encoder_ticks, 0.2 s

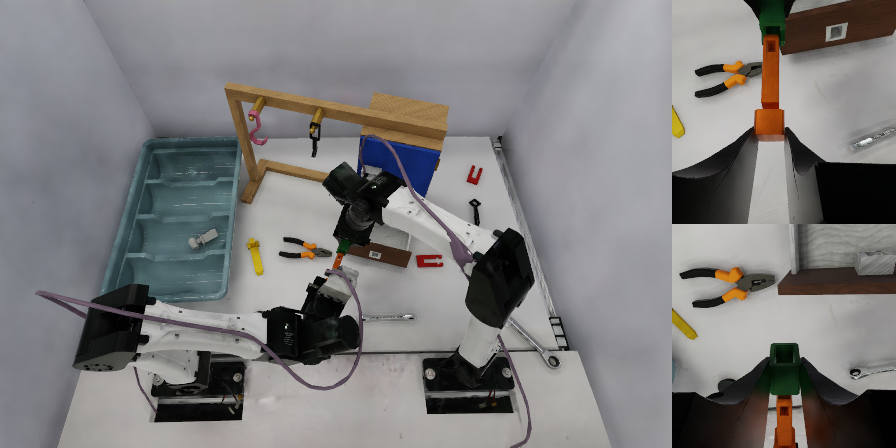R joints 44 102 90 -60 11 65, 280 -35 158, 36 8 -93, -34 -92 -21, 23. L joints -88 81 48 -18 -63 -34, 156 12 159, 90 -25 -35, -34 -92 -20, 23. Camera -167 10 942, 53 -2 -85, -2 -100 1
2549,3203,3070,1369,2168,2783,23,1049,2966,2595,1841,1337,1658,23

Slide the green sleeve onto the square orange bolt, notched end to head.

2558,3194,3063,1368,2170,2791,0,1049,2966,2595,1841,1337,1658,0
